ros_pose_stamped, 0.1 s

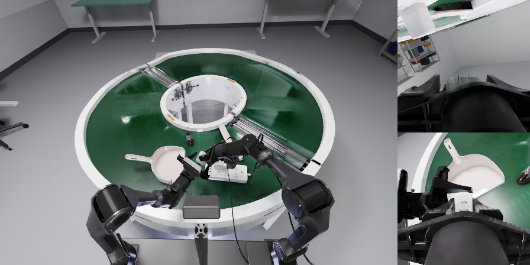R 334 -13 189, 22 80 -56, 86 -42 -27, 28. L 333 -5 160, 84 -53 5, 49 81 30, 70. Camera -126 -11 837, 68 2 -73, -1 -100 -3
right_pose: {position: {x: 0.3340, y: -0.0132, z: 0.1887}, orientation: {x: -0.780, y: -0.413, z: -0.322, w: 0.343}}
right_gripper: {position: 0.0279}
left_pose: {position: {x: 0.3330, y: -0.0052, z: 0.1602}, orientation: {x: 0.291, y: 0.623, z: -0.092, w: 0.720}}
left_gripper: {position: 0.0698}

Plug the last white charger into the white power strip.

right_pose: {position: {x: 0.3371, y: -0.0143, z: 0.1877}, orientation: {x: -0.784, y: -0.406, z: -0.322, w: 0.342}}
right_gripper: {position: 0.0000}
left_pose: {position: {x: 0.3078, y: 0.0123, z: 0.1575}, orientation: {x: 0.290, y: 0.622, z: -0.092, w: 0.722}}
left_gripper: {position: 0.0707}
